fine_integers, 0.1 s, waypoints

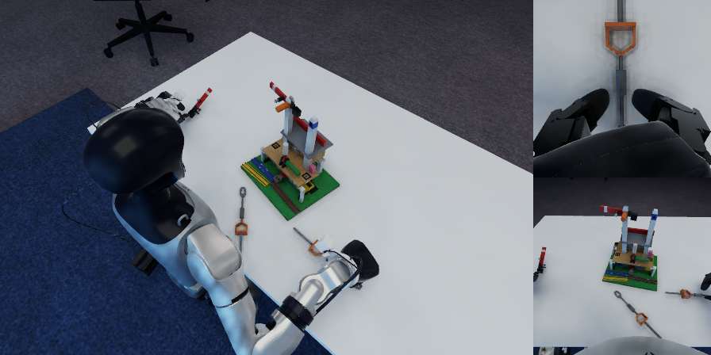R 229 -290 29, 3 31 -95, 100 -7 1, 23, tips -13 68 129, -13 99 126, -49 43 59. L 319 398 29, 59 -10 -80, 31 95 10, 27, tips 7 64 126, 9 99 133, 46 40 57. Camera -106 -358 794, 43 39 -81, 67 -74 0
22916,-28958,2885,-21302,-19923,-3454,2347,-1261,6798,12860,-1301,9942,12586,-4906,4303,5942,31929,39808,2885,4313,24591,0,2723,739,6372,12642,859,9905,13297,4572,4002,5740

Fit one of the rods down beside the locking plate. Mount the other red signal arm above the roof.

22979,-28450,1611,-21300,-19938,-3452,2914,-1254,6845,12850,-1266,9822,12552,-4906,4303,5939,32840,39513,1987,4372,24528,-33,3681,768,6261,12664,886,10017,13329,4571,4002,5738
